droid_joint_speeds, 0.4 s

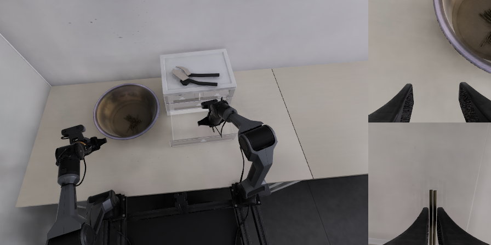R joints 25 104 -61 -1 43 9, 340 -199 59, 16 2 -99, 16 -99 0, 7. L joints 9 55 -41 2 50 -4, 227 353 199, 49 15 -86, 26 -96 -2, 46. Camera -115 -32 988, 46 -2 -89, -9 -100 -2

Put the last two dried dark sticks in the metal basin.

[0.33, -0.11, -0.35, 0.04, 0.15, 0.19, 1.00, 0.00, 0.00, 0.00, 0.00, 0.00, 0.00, 0.53]
